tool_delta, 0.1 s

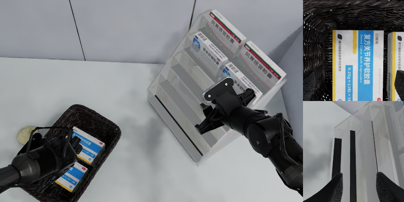R 180 622 360, -27 68 68, 82 -22 54, 40. L -234 781 233, -28 95 16, 49 0 87, 94. Camera 897, 3 86 50, 100 -4 0

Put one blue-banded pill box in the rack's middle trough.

R500500500500500500501 L503503538499493502499
